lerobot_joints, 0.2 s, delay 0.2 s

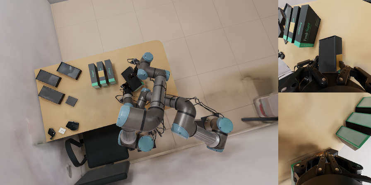R joints 145 -35 75 -163 -133 98, 517 354 43, 79 -7 -62, 53 59 61, 6. L joints 65 -69 99 -102 -72 -229, 548 283 91, -15 41 -90, 32 -84 -43, 88. Camera 167 325 1441, 17 -4 -98, -22 -97 0
{"right_j1.pos": 145.1, "right_j2.pos": -35.0, "right_j3.pos": 75.5, "right_j4.pos": -163.1, "right_j5.pos": -133.0, "right_j6.pos": 97.9, "right_grip.pos": 7, "left_j1.pos": 64.8, "left_j2.pos": -68.9, "left_j3.pos": 99.2, "left_j4.pos": -101.6, "left_j5.pos": -72.2, "left_j6.pos": -228.8, "left_grip.pos": 100}

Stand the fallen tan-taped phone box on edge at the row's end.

{"right_j1.pos": 145.4, "right_j2.pos": -32.6, "right_j3.pos": 74.2, "right_j4.pos": -163.6, "right_j5.pos": -133.5, "right_j6.pos": 98.4, "right_grip.pos": 7, "left_j1.pos": 66.8, "left_j2.pos": -72.5, "left_j3.pos": 100.0, "left_j4.pos": -98.9, "left_j5.pos": -71.5, "left_j6.pos": -226.9, "left_grip.pos": 100}
